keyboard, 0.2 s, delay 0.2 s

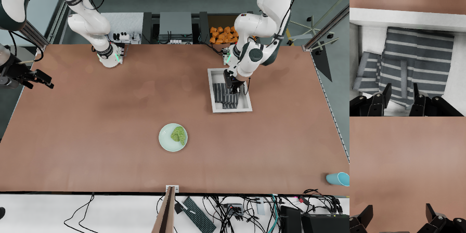R -581 575 335, 1 100 -4, -100 1 1, 88. L 400 952 528, 0 100 -1, -10 1 100, 40. Camera 1055, -1 95 33, 100 1 0

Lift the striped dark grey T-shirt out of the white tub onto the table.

L> f10 x1
